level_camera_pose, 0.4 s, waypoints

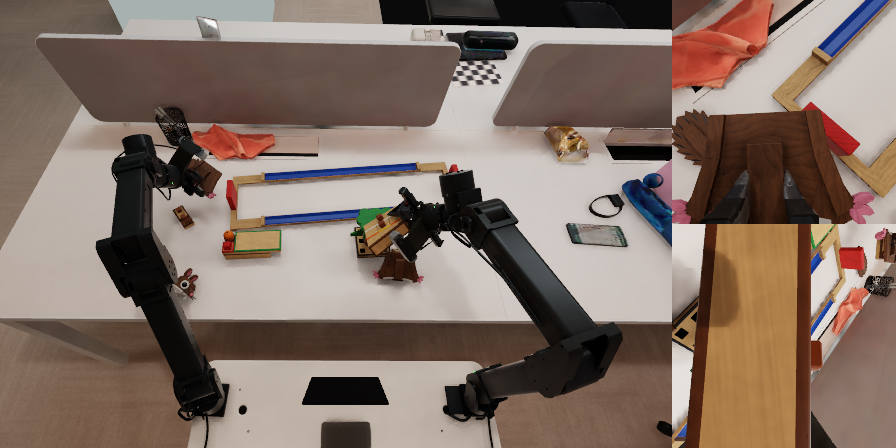R 154 692 449, -60 69 40, -59 -72 36, 31. L -364 773 631, 32 74 59, 80 13 -59, 22. Camera 915, 2 85 53, 100 -2 0
R538673362440569540441428536031 L409693408532574559580513441022

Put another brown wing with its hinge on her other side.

R540674360442573537429433519000 L425689407544568558565521427000
